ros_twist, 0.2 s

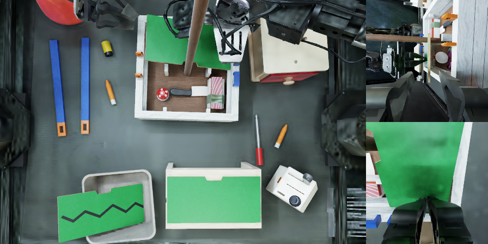R 204 -107 105, 1 1 -100, 100 -2 1, 0. L 223 96 159, -26 -92 -30, 1 30 -95, 40. Camera -2 3 701, 3 -3 -100, 0 -100 3

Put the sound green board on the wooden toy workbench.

right_twist: {linear: {x: 0.000, y: 0.000, z: 0.002}, angular: {x: 0.00, y: 0.00, z: 0.00}}
right_gripper: {position: 0.000}
left_twist: {linear: {x: -0.019, y: -0.056, z: -0.022}, angular: {x: 0.01, y: 0.00, z: -0.02}}
left_gripper: {position: 0.041}
